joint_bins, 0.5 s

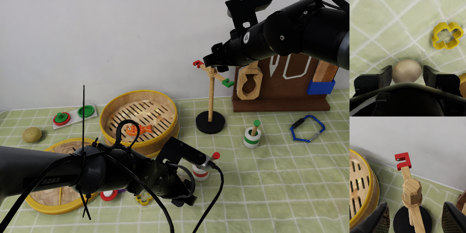R joints 25 108 -95 -7 31 12, 500 -71 239, 70 29 -65, 39 -92 1, 42. L joints -36 106 -53 -4 12 4, 318 47 23, 36 -29 -89, 62 78 0, 53. Camera 18 20 539, 71 4 -70, -1 -100 -7

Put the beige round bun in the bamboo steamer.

128 128 128 128 128 128 107 127 128 128 130 128 126 120
